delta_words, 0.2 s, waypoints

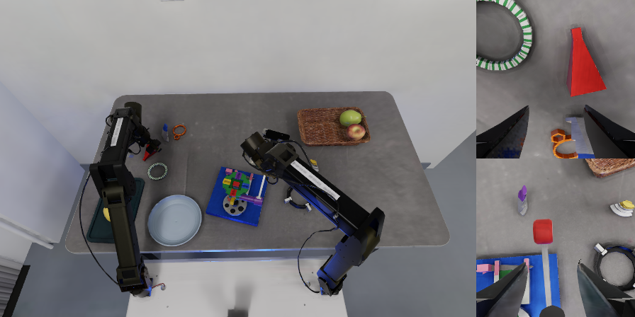R 87 745 462, 13 80 59, 94 9 -33, 43. L -378 902 638, 6 97 22, -77 -10 63, 47. Camera 986, -2 85 53, 100 3 0

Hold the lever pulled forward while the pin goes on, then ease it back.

R left 5 away 12 tipaway 5 ccw 2 tipright 4 open 1 L left 16 down 8 near 1 tipnear 1 ccw 4 tipright 2
